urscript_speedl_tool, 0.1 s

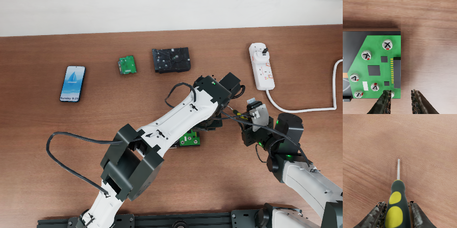R 232 718 261, -36 57 74, 89 -1 45, 20. L 89 713 232, 0 100 0, 100 0 6, 21. Camera 788, -1 93 36, 100 1 0

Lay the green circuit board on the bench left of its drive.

speedl(in_tool([-0.070, 0.004, 0.020, 0.00, 0.00, 0.00]), a=5) # right
rq_move(208) # right
speedl(in_tool([0.000, 0.000, 0.038, -0.02, -0.03, 0.01]), a=5) # left
rq_move(192) # left
